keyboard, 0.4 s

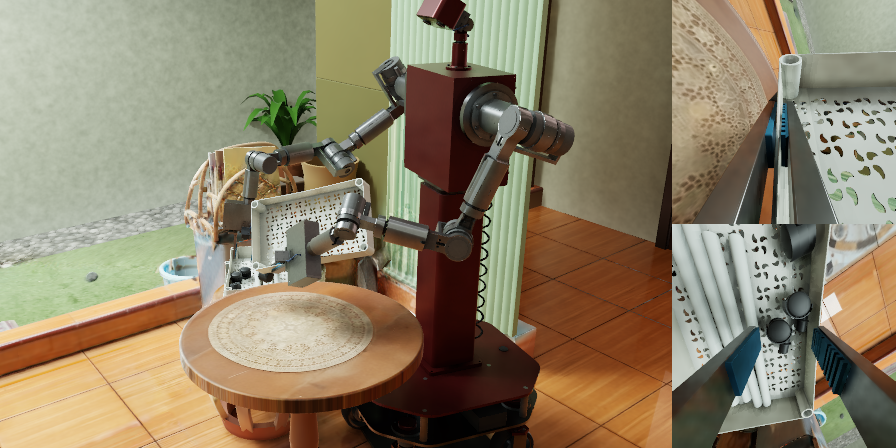R -282 849 2049, -13 99 -10, -99 -13 -6, 47. L -149 736 1691, -57 56 60, -5 -75 66, 4. Camera 847, 0 34 94, 100 0 0

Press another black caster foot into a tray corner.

R> d2 r1 w1 e2 l1 x1 L> x4
